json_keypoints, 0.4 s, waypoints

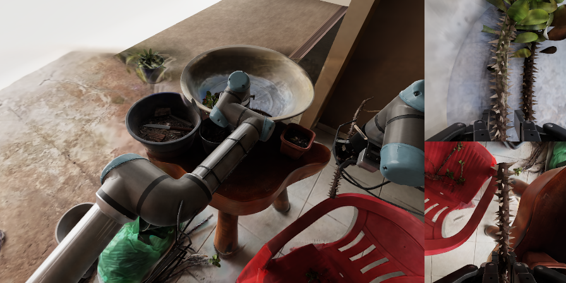R 580 -362 214, 20 2 -98, 41 91 11, 15. L 948 -73 35, 42 -13 -90, 89 -12 44, 36. Camera 153 -3 788, 63 6 -77, 9 -100 0
{"right": {"points": [555.8, -364.8, 332.0, 572.8, -377.8, 212.6, 587.2, -346.0, 216.4]}, "left": {"points": [896.8, -57.8, 142.6, 972.5, -76.7, 47.2, 922.6, -69.7, 22.7]}}

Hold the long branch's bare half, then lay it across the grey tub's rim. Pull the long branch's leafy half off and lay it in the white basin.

{"right": {"points": [555.7, -364.8, 332.0, 575.8, -371.0, 213.4, 584.1, -352.8, 215.6]}, "left": {"points": [878.8, -47.2, 212.0, 953.6, -65.9, 115.9, 903.8, -59.5, 92.0]}}
